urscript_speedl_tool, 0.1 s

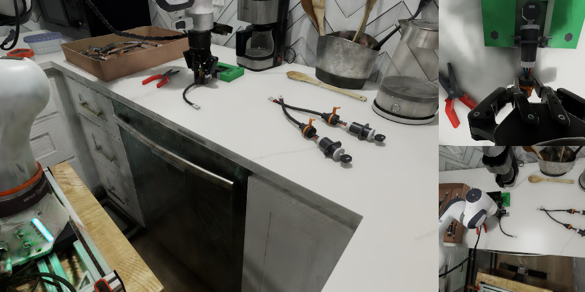R -69 373 924, -1 100 1, 78 1 -62, 32. Camera 392, -1 58 81, 100 2 0

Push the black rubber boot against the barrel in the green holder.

speedl(in_tool([0.040, -0.001, 0.008, 0.00, 0.00, 0.00]), a=5)
rq_move(254)
